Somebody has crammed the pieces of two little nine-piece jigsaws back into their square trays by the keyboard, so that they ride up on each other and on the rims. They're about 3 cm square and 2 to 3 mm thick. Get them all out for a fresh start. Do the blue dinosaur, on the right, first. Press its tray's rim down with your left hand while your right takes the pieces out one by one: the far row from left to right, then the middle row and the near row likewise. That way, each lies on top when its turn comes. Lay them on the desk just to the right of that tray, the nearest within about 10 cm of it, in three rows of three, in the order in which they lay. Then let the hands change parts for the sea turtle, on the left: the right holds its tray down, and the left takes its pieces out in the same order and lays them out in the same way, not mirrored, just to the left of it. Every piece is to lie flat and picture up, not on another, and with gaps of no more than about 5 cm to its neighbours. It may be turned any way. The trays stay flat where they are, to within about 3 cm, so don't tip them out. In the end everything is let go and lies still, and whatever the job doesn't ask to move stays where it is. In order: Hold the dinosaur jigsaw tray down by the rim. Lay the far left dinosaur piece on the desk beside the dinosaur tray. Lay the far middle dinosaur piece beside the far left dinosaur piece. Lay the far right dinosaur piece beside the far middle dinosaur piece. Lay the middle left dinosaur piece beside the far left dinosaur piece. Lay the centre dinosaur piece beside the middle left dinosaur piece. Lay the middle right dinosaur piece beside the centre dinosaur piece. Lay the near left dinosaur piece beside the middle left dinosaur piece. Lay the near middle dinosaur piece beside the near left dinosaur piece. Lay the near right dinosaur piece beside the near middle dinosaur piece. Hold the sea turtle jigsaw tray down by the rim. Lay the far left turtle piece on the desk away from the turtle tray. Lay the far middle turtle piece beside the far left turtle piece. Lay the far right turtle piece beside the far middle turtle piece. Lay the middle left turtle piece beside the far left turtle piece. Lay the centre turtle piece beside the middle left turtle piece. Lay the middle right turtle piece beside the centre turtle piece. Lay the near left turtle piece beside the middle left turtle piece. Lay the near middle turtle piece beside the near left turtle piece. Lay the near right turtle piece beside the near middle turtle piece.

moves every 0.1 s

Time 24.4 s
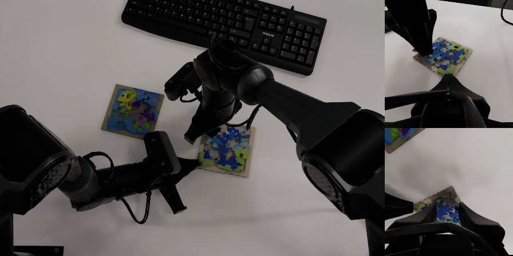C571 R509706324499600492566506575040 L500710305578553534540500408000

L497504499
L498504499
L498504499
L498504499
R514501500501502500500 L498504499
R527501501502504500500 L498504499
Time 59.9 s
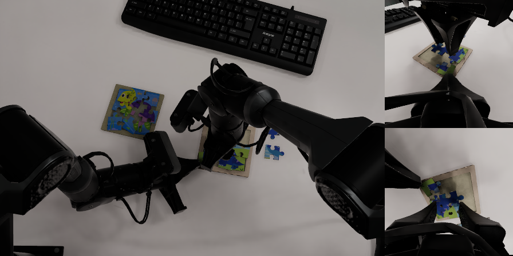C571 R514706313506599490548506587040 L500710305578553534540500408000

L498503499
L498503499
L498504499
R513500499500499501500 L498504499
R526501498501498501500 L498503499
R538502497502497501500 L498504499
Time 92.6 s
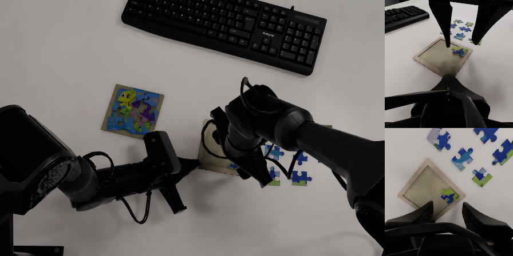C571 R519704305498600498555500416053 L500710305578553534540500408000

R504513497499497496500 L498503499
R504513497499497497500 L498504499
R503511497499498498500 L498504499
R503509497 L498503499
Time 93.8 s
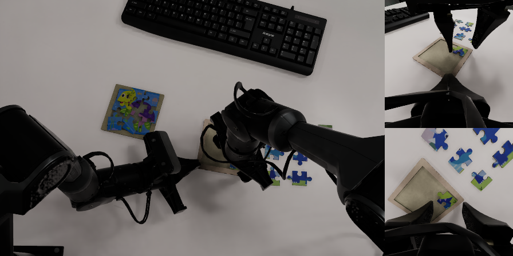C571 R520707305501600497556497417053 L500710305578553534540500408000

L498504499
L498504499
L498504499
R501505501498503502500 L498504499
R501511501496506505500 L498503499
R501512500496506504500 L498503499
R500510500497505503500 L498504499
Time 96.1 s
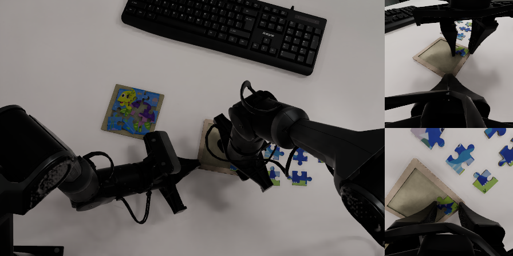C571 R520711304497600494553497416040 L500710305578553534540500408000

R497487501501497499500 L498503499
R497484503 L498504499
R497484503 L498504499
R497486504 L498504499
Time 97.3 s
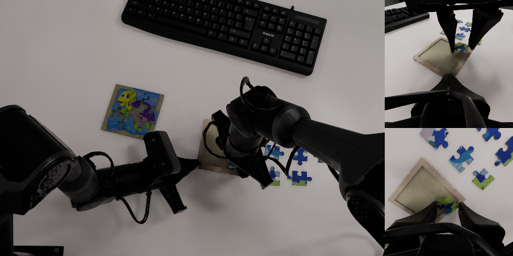C571 R520708305497600495555497416040 L500710305578553534540500408000

L498503499
L498504499
L498504499
R514500498500499500500 L498504499
R528500495501498500500 L498504499
R540501492501497500500 L498503499
R545503492501497500500 L498503499
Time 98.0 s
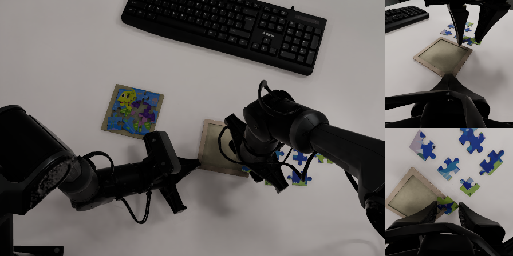C571 R528706302498600494556497417040 L500710305578553534540500408000

R546503493502497500500 L498504499
R533503495502497500500 L498504499
R533503495502497500500 L498504499
R537503494502497500500 L498503499
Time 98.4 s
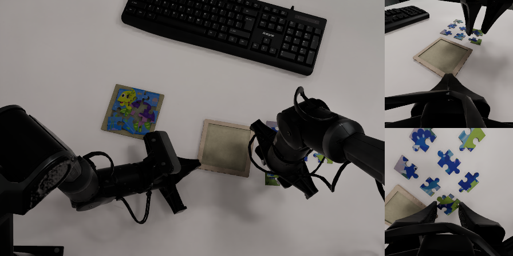C571 R539706300498600496558498418040 L500710305578553534540500408000

R543503493502497500500 L498503499
R533503494501497500500 L498504499
R533504494501497500500 L498504499
R537504493501497500500 L498503499
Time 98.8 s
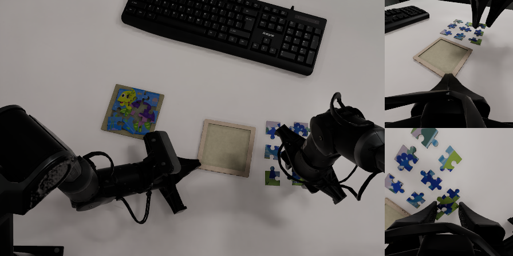C571 R551706298498600497559499420040 L500710305578553534540500408000

R543505492502496500500 L498504499
R532505493501497500500 L498504499
R524509495501497500500 L498503499
R521514495 L498504499
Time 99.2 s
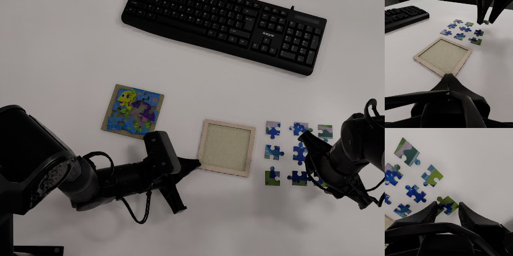C571 R561707296497600498561500421040 L500710305578553534540500408000

R516516495 L498504499
R511517494 L498504499
R506514494 L498504499
R504510495 L498503499
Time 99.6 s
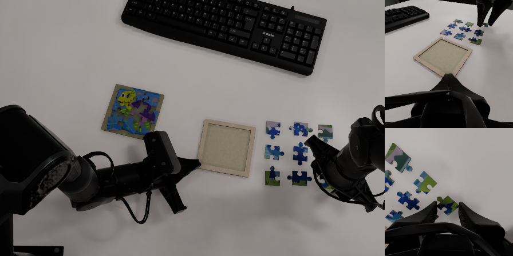C571 R564710296497600500562501422040 L500710305578553534540500408000

R501505497499500500514 L501497500
R499502498499500500508 L503491501
R500498498 L504482501
R500496498 L504476501
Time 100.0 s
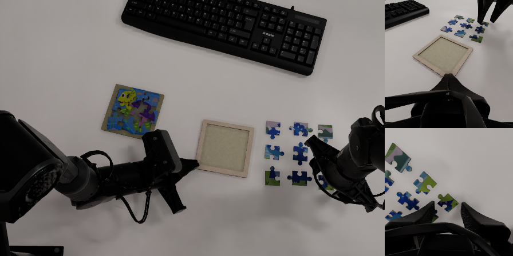C571 R564710295497600500562501422048 L498710305574559533541499409000

R500494499 L506472502
R500495500 L510471503503500494500
R501488500 L513461505504501492500
R501481500 L515450505505501491500
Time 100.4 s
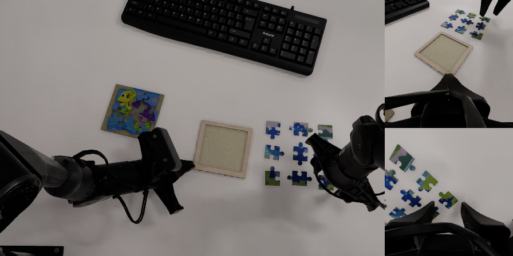C571 R564707296497600500563502422048 L497707304571564531541499409000

R501485500 L514455505505501490500
R501493499 L515465506505501490500
L515472506505501490500
L515473507505501490500
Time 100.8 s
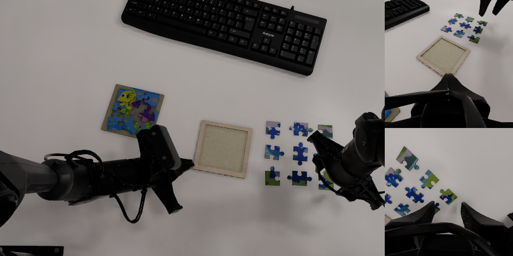C571 R564704295497600499563501422048 L496704304570564531541499409000

L516472507506501490500
L516472507506501490500
L514476505505501491500
L511483504503501493500
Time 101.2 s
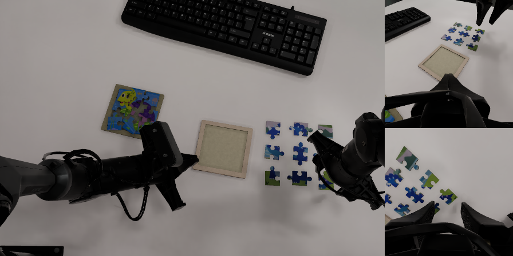C571 R564704295497600499563501422048 L499699305574559532540500409000

L507490502502501495500
L503495501
hold
hold
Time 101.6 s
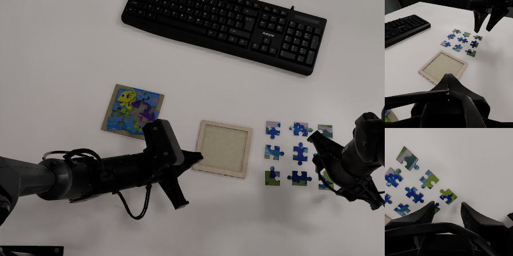C571 R564704295497600499563501422048 L501697305576556533540499408000

hold
hold
R496498507503495500495 L496499510501496503540
R491495514506490500495 L493497519501493505540
R485493523509484500495 L487495531502488507540
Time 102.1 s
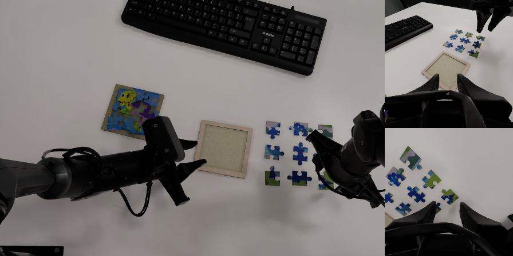C571 R563703297498600501566502425043 L500696308574557536542502409039

R480491529512480500495 L483495537502485509540
R476491532514478501495 L479496540501484511534
R473492532514477501495 L477496539500484512517
R471494530514477501495 L475497536498484512500
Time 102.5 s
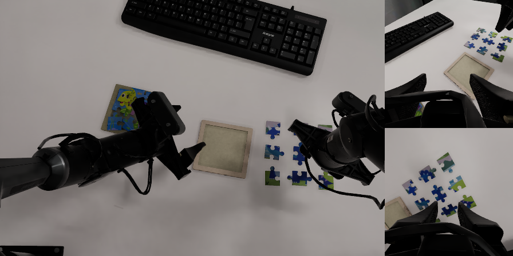C571 R556700306495599514581512443036 L495693321561562548556509418079

R469496529513477500495 L474498533497484512500
R467497527513477500495 L473500529495485512500
R466498526513478501495 L473501526494485512500
R464498524514478501495 L476503520491487511500
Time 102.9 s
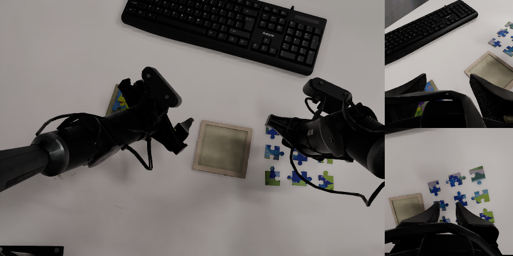C571 R547699315490596526592519466029 L488692331545571555567514427079

R462498522514477501495 L480504515488489510500
R459498520514477501495 L483506510485489507500
R458499519514477502495 L484508506484490507500
R456499516514478502495 L485511502482490506500
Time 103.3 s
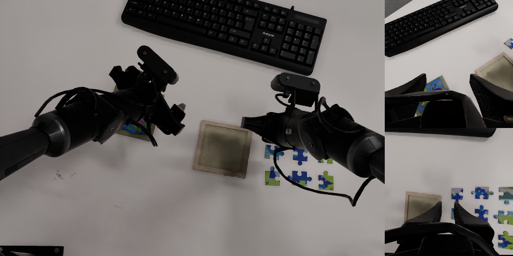C571 R535699321482592536597522492021 L484691336533580550574511434079

R455499514515478502495 L485512501482489506500
R454498511515479503495 L485513499482488505500
R454498510515478502495 L485512498482487504500
R453498508515478502495 L484511497482488505500
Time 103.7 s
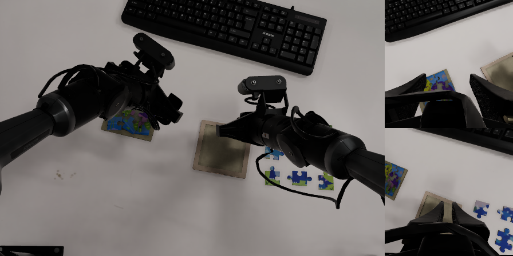C571 R521699324471585543595524518014 L480693338523588541581505441079

R453499506516478502495 L484511496482487505500
R453499503516478502495 L484510495483487505500
R452499501517479503495 L484510493483487505500
R452500499517479503495 L483509492483488505500
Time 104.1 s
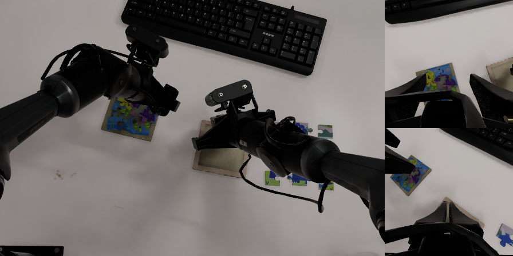C571 R507700324459578547587520544003 L476693339514594530588502452079

R452501497517480503495 L483509491483488505500
R453502494517481504500 L483510490482488505500
R455502493517482504500 L484511489482488505500
R468501495513488503500 L488510490486491504500
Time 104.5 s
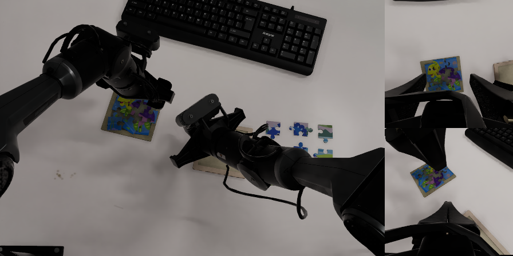C571 R493702322446569549575512565000 L471695338507598517593500463079

R472501495511490503509 L489511489488492504500
R474501495511491503500 L490511489489493503500
R475502495510491503500 L490511489489494503500
R478501495509492503500 L491510490489494503500
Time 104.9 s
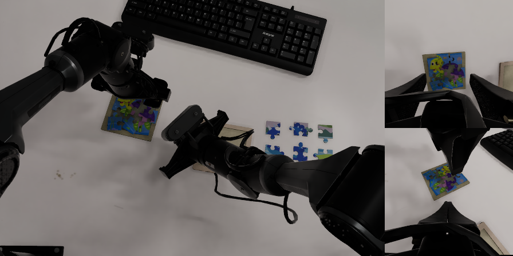C571 R486704320440563549567507574000 L468697337503599510595500469079

R481500496508494503500 L493509491490495503500
R484500496507495503500 L494508491491496503500
R486499497506495503500 L494507490492497502500
R487499498506496503500 L495507491493497502500
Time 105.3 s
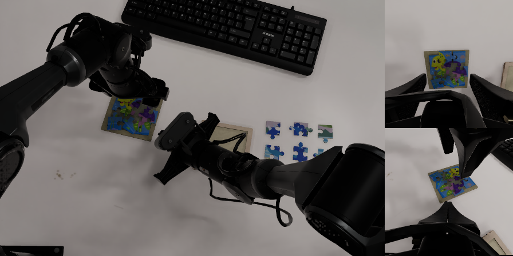C571 R482705319436560549563504577000 L467698336501600505596501472079

R488499498506497502500 L495507491493497502500
R487500496506496502500 L495507491493497502500
R489499497505496502500 L495507491493497502500
R492499499503498502500 L496506492494498501500
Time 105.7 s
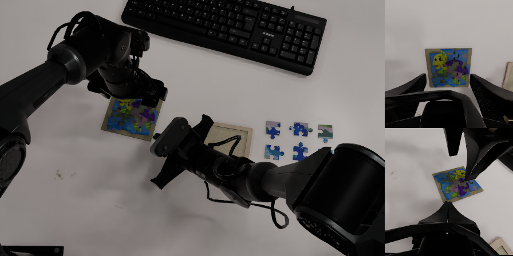C571 R479705317434558548560501580000 L466699336499600502596501474079

R494498501503499502500 L498505493495498501500
R495497501 L498504493495498501500
R495497500 L499504493495499501500
R496498500 L499504493495499501500
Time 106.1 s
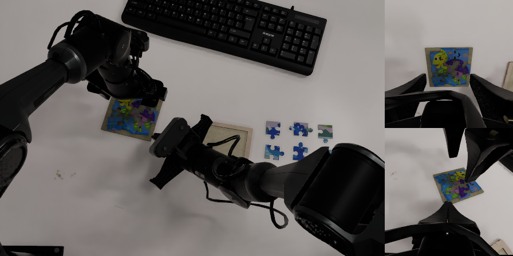C571 R479705317433557549559501581000 L465699335499600500597501474079

R497498500 L499503494497499501500
R498499501 L499502496
L499501498
L499501498
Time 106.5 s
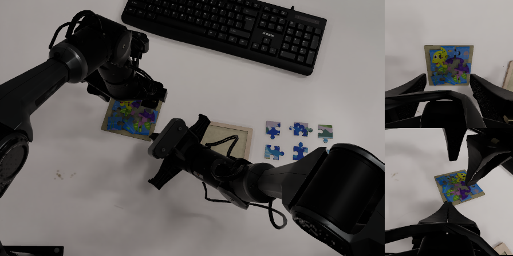C571 R478705317433555549559500581000 L465700335499600499597501475079

hold
hold
hold
hold
hold
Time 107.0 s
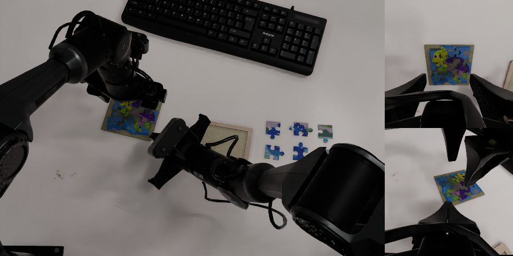C571 R478705318433555549559500581000 L465700334498600498597501475079

hold
hold
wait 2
R495500502500505500500 L495500513499500500495
R491500504501510501500 L489500523499499500495
